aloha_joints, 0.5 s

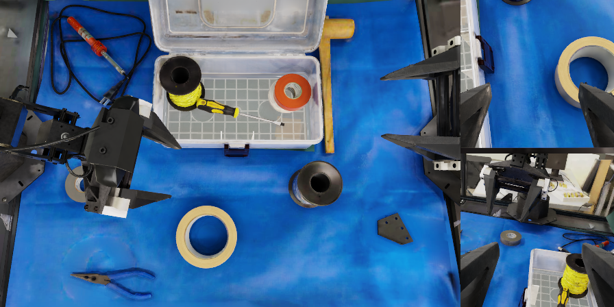R joints 2 -55 70 1 -16 -10, -2 -181 302, -1 100 2, 99 0 17, 63. L joints -9 -21 43 -1 22 0, -62 98 197, -12 -70 -70, -99 16 1, 63. Camera -140 10 678, 21 0 -98, 1 -100 0
[-0.163, -0.360, 0.758, -0.012, 0.379, -0.005, 0.99, 0.028, -0.963, 1.218, 0.014, -0.278, -0.180, 1.00]

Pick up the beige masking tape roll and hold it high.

[-0.226, -0.030, 0.426, -0.006, 0.716, 0.001, 0.99, 0.028, -0.963, 1.218, 0.014, -0.278, -0.180, 1.00]
